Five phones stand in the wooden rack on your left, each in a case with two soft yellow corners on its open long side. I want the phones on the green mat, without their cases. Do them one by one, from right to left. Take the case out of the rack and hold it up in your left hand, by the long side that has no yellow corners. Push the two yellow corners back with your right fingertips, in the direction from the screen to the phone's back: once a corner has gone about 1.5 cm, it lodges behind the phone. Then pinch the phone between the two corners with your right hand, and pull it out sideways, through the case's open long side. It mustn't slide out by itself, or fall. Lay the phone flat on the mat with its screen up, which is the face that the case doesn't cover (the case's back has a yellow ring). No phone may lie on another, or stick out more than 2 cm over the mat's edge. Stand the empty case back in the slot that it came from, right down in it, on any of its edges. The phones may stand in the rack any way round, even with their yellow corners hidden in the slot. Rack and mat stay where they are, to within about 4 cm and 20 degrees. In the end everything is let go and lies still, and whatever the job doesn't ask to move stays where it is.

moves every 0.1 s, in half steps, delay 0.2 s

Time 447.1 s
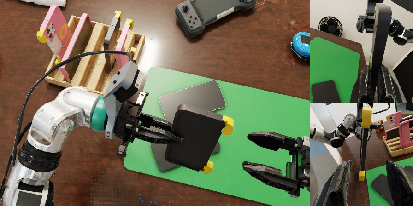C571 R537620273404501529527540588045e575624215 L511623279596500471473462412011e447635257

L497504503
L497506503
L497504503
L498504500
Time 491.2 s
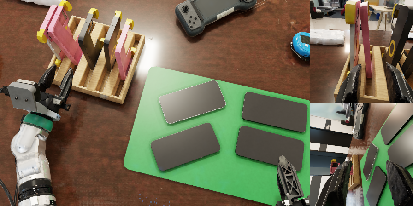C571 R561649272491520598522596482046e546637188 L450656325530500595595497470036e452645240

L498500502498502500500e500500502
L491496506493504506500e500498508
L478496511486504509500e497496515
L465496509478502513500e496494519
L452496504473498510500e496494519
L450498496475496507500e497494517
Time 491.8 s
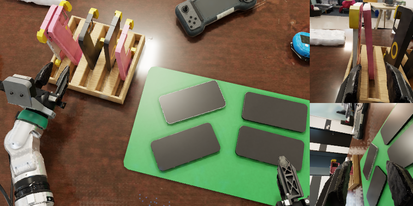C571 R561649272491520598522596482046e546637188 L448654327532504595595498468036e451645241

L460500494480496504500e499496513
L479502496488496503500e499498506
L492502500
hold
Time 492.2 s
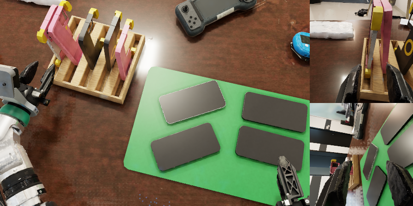C571 R561649272491520598522596482046e546637188 L441653326530517594595498470036e451644244

hold
hold
hold
hold
hold
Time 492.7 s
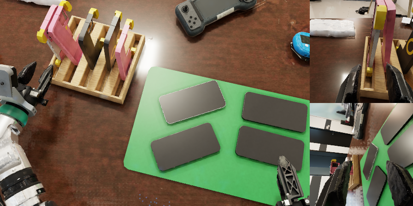C571 R561649272491520598522596482046e546637188 L440654326529518594596498471036e451644244

hold
L500502508
L499502515
L498506527
L497510535
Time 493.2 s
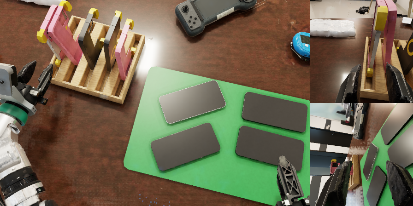C571 R561649272491520598522596482046e546637188 L440653327529518594596498471036e451643245

L503512542
L509516541
L515518540
L514518538
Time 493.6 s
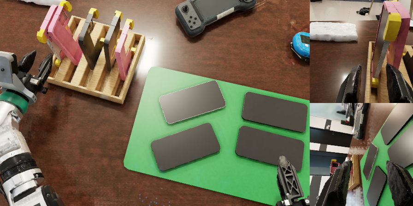C571 R561649272491520598522596482046e546637188 L440654334529518594596498471036e450640252

L519516531
L519514522
L522508509
L520504500
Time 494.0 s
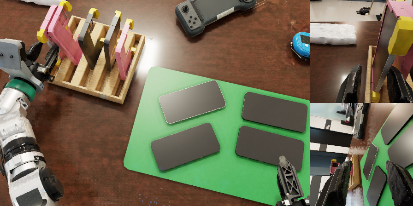C571 R561649272491520598522596482046e546637188 L442656341529518594596497471036e450636258

L522498497
L520498496
L516500497
L510500498
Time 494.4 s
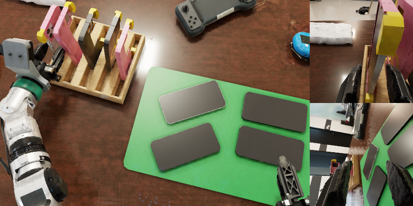C571 R561649272491520598522596482046e546637188 L445656341529519594596497471036e451637258

L504500501
L500502502
L500504502
L500500502
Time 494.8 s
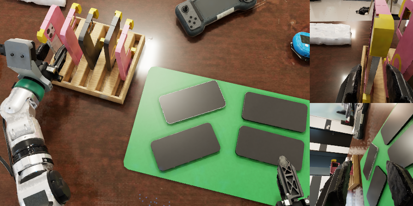C571 R561649272491520598522596482046e546637188 L446656341529519594596498471036e452637257

L500498502
L502496502
L505496503
L505494503
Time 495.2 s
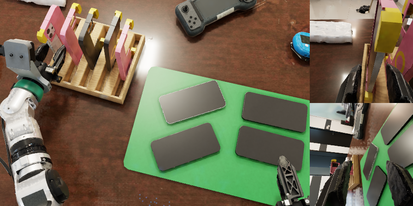C571 R561649272491520598522596482046e546637188 L445657341528520594596498471036e452637257

L505496503
L504498501
hold
L500498502502502500496
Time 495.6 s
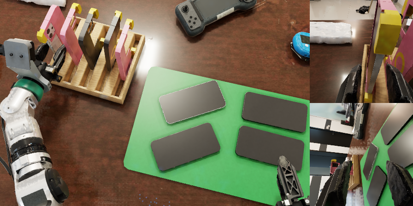C571 R561649272491520598522596482046e546637188 L445657341529519594596498471036e452637258

hold
L500502500500500498465
L498502498500500500467
L496500501500500500482
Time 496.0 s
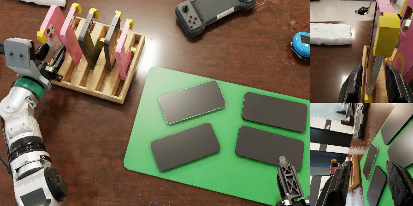C571 R561649272491520598522596482046e546637188 L446656341530518594595498470026e451636258

L500502498500500498493
L500502500500500498493
L500500500500500500493
Re490508508 L500488500
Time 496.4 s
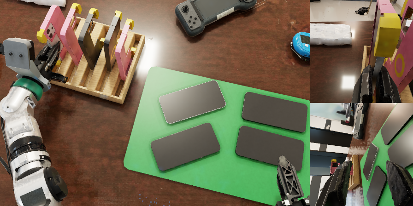C571 R561649272491520598522596482046e545637189 L445656341530518594595498470008e451636258

Re488508509 L498474500
L498442502506500499493
R502504498 L499412506514500497493
L500392508537500490493
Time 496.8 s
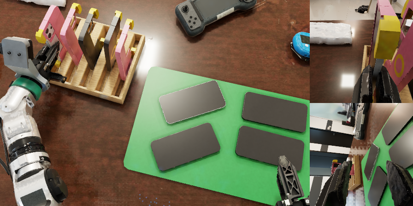C571 R561648272491519598522596483046e544638189 L445655341530520593595497470008e451637258

L502390508556500484493
L498388498569498479493
L492386490573498478493
Re490508508 L488392474573498478493
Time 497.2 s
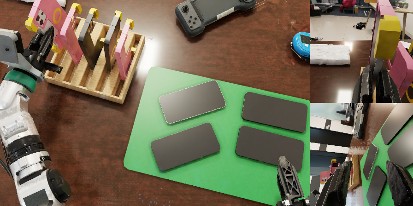C571 R561649272491520598522596482046e544638190 L446640342531499595595497469008e453637258

Re488508511 L484396463575496478493
L518414449565504480493
L553432442554514482493
L600456442533528491493
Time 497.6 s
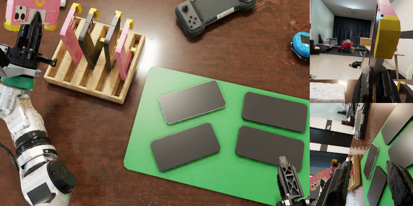C571 R561649272491520598522596483046e543639191 L445623338528456585594496467008e456636260

L624468447518532498493
L647480450507540505493
L653480449507542505493
Re491506508 L602484468505528505493e531512475
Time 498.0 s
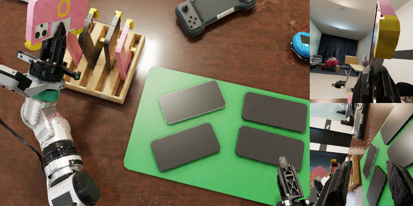C571 R561649272491520598522596482046e543639191 L462618328535440572588494452008e465641256

Re493504508 L550486485505512505493e506506489
L559490481498520500493
Re498500500 L554492482497520497493e504506483
Re497502503 L538490486500516498493e498506490
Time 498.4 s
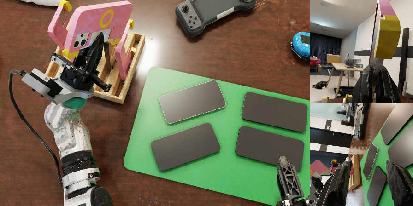C571 R562649272491520598522596483046e542640192 L478617323547440565580496439008e471643251

L557492480495524497493
R491490506506496499500 L573496476481540490493
R484480512510492498500 L577496475470554484493
R462456522521482493500 L561494479463556481493
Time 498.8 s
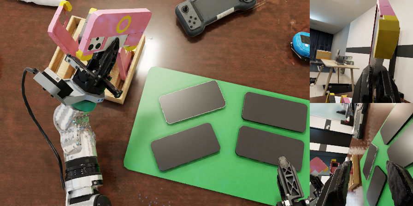C571 R561649272491520598522596482046e542640192 L486617320553442561571491430008e471644248

R443436531530472489500 L557494478461556480493
R430422535540464485500 L551492473461556480493
R426420534542462485500 L549490469461556480493
R420420529542462485500 L546488466461558480493
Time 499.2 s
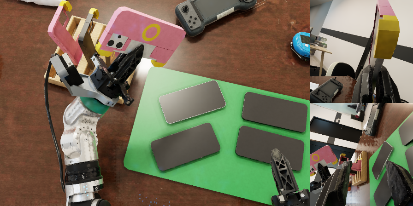C571 R555641276481507598527596498046e543641195 L496617317566448555544467416008e471645247

R420418525542460485500 L545484462460558478493
R419420522544460484500 L542478458460558478493
R420422517544460484500 L536474458460556478493
R433440510536466486500 L528472459462554477493
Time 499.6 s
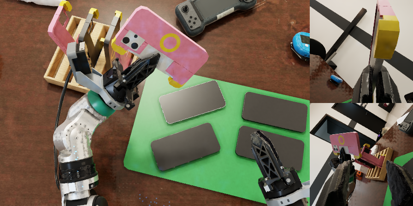C571 R542626282458485590533589530046e546643202 L504616312577453544510442419008e470644249

R446454507527472490500 L526470458462554477493
R470478502513484495500 L519474465469544480493
R486490501506492499500 L514478468476536485493
R494498499 L508484480487520488493
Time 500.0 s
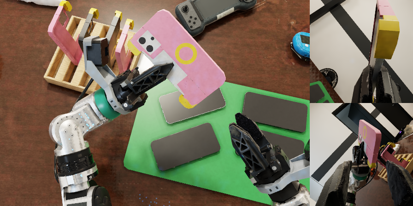C571 R532616284441472576531578554046e550643210 L509613306583452530480425436008e470643252

R496498501 L506488489496510493493
R496496501 L503490495501504494493
R496496501 L503490495501504496493
R498496500 L503490495501504496493
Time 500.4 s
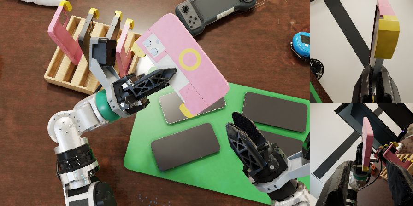C571 R531616284440471574531578555046e550643211 L509612303583451526471421445008e472642254

L503488495503504495493
L502492498
L502494498
L502496498
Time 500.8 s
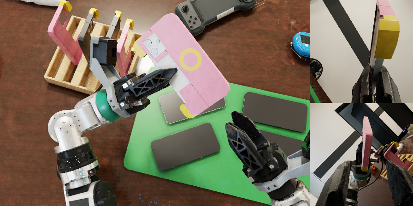C571 R531615284439471574530577556046e550643211 L510611303583450525469422446008e472642254

hold
hold
hold
hold
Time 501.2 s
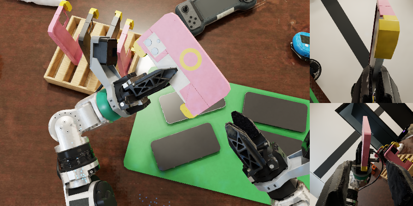C571 R531615284439471574530577556046e550643212 L510610303583449524469422445008e472642254

R491498506500502500494
R484496512500502502494
R469490525500504502490
R459488535502504500493
R456486542
R461486545
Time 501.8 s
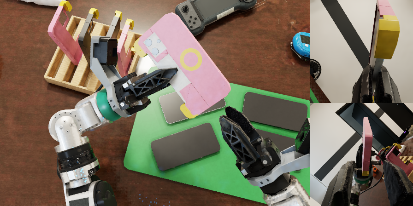C571 R527614287441469574529578556036e548644214 L510610303583449524468422445008e472641254

R471492537
R479498525
R488502513498502498466
R493502508498502498466
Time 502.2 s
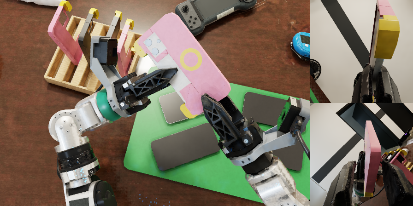C571 R521611294441469574530577556034e544644221 L510610303583449524468422445008e472641254

R497500503500500500481
R498500502500500500490
R498500500500500500490
R498500500500500500490
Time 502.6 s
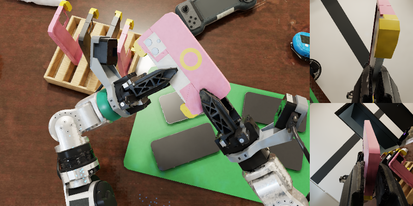C571 R521611295441469575530577556010e544644222 L510610303583449524469422445008e472641254

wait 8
L500500500500500500527
L500500500500500500527
L500502502498500500520
R498494498 L503508503497498503505
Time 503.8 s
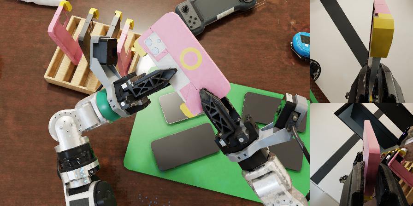C571 R521612295441470575531578555010e543644222 L510610303582448523468423445022e472641254

R500494498 L501508504
R500494498 L500506502
R500496498 L498504502
R500496500 L498504500
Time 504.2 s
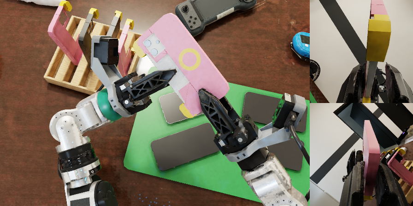C571 R520612295441470575531578555010e543644222 L510610303582449524468423445034e472641254

R500496500 L498504500
L485510497
L472518492
R500498500502500498490 L459532490498496502500e453514479
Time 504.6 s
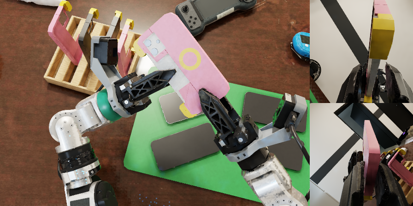C571 R520611295441470575531578555010e543644222 L510610303583449524469422445034e471642254

L455540491495494507500e447516472
R510502508513508485490 L505528505489484517500
R510504508511508485490e508498500 L522510508490486512500e519506486
R518508517517514476490 L548502514488478519500
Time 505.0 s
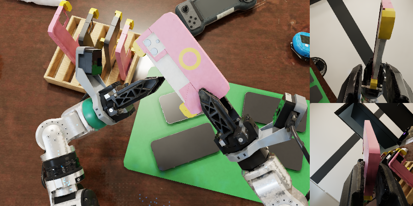C571 R520611295441469574531576556010e544644222 L504617302584455529475419447034e466644250

R511508512511508483490e509498502 L530502514491482516500e524502489
R508506510506506489490e506498501 L518500506495490507500e509502492
R500508502e502500500 L499498504e485502497
R520508516521514473490 L514502499497496505500
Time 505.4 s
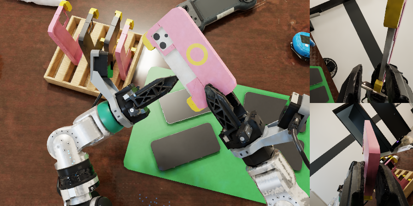C571 R523611297442468575541568561010e546643223 L510618304584465540488414451034e472645247

R520508516521514473490e513496503 L514502499497496505500e502502491
R516508515512512481490e509498502 L508500498e494504493
R505504505503504493490e502500500 Le483502497
R520508518520516471490 L514502499497496503500
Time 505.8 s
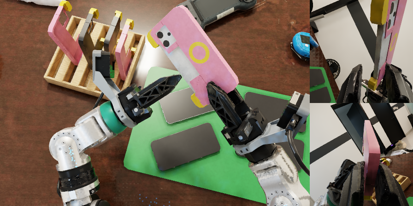C571 R524612298442468575550558564010e547643223 L511618304584467543491413451034e471645246

R538512533542528446490 L514502499495496503500
R550516542556538429490 L508500498
R544516534559540424490
R536516525561540421490
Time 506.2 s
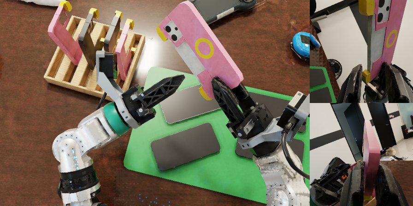C571 R528613301442467575565536566010e548642225 L513619304584470545494412452034e471646245

R523514511560540420490
R513512503560542420490
R505508495559540420490
R505504495559540422490
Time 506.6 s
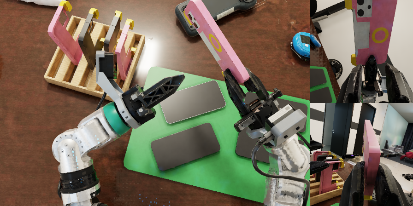C571 R533615305444466575583479552010e550641227 L513619304584470545494412453034e471646245

R507502492561540421490
R507504492561542423490
R506506491559540424490
R506504491559540424490
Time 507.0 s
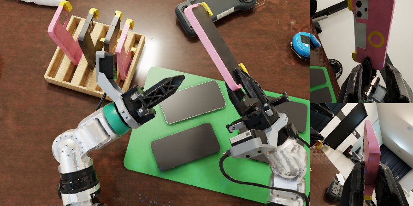C571 R533617304445465576569429518010e551640228 L513619304584470545494412453034e471646245

R507504492559540424490
R507500492561542423490
R509502492553536433490
R511500494547532443490
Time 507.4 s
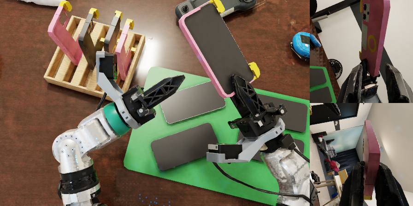C571 R532618302445464576529407477010e551640228 L513619304584470545494412453034e471646245

R510496498530520467490
R508494498515512484490
R508490498508506498490
R510490498506504501490
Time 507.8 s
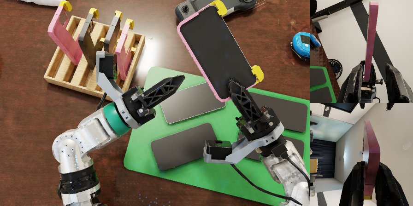C571 R532620301445465576496411455011e552641226 L513619304584470545494412453034e471646245

R510492500506504501490
R510492500506504501490
R508494500
R506496501
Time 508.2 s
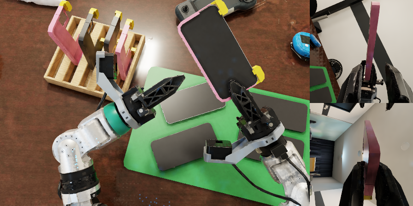C571 R532619301446463576495412453011e551641225 L513619304584470545494412453034e471646245

hold
hold
hold
hold
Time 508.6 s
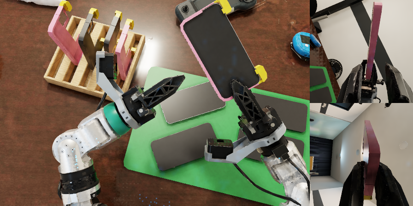C571 R533619301446462576494412452011e552641225 L513619304584470545494412453034e471646245

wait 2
Re500500500 Le494500499
L509498504
L518496508
Re500500500 L516498509e501498506
Re500500500 L509502506e493500504
L523498513
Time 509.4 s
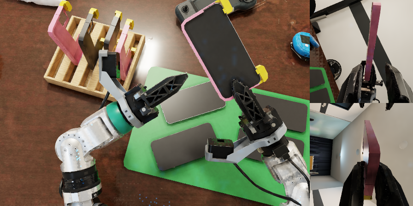C571 R533619301447462576494412452011e552641225 L514618304584469545493412453034e471645246

Re500500500 L521496512e502496510
L535494521
L540492522
L542490526
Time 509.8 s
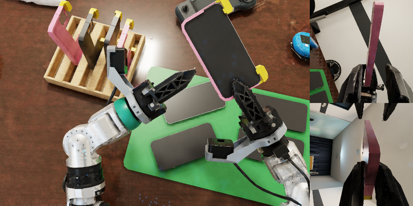C571 R533619301447462576494412452011e552641225 L518617306584469545493412453034e472645247

L528496516
L515500511
L505500505502498502466
L505500503502498502466
